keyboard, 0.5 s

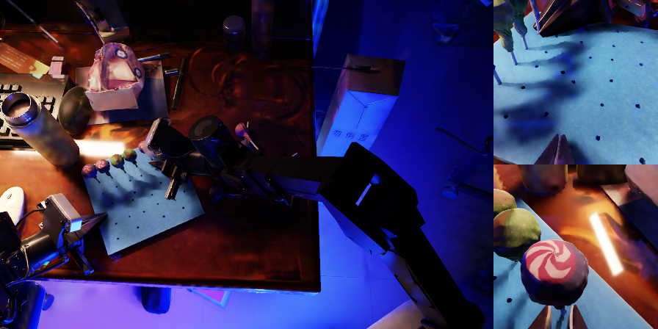R -187 747 351, -86 46 24, 27 1 96, 14. L -281 750 228, 69 38 61, 66 0 -75, 0. Camera 766, 0 91 41, 100 0 0

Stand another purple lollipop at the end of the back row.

R> d41 r21 s13 k1 e1 l4 L> a1
